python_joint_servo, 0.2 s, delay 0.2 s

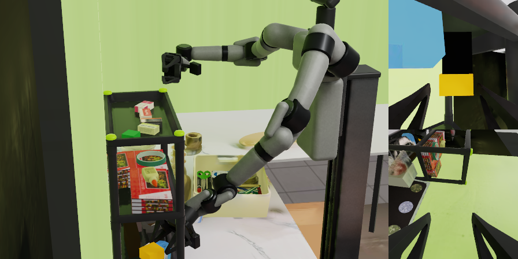R joints -10 64 6 -93 -32 -72 -1, 470 -259 430, 43 90 -11, 0 12 99, 58. L joints -39 30 -71 -50 -89 23 -33, 578 360 108, 73 45 -51, -52 85 1, 65. Camera 753 1793 1003, -17 -92 -35, -98 19 0
right.servo_j([-0.173, 1.109, 0.101, -1.624, -0.564, -1.254, -0.014])
right.gripper.move(0.058)
left.servo_j([-0.682, 0.519, -1.242, -0.871, -1.549, 0.399, -0.580])
left.gripper.move(0.065)

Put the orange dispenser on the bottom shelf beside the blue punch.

right.gripper.move(0.059)
left.servo_j([-0.737, 0.631, -1.368, -1.084, -1.507, 0.476, -0.705])
left.gripper.move(0.066)
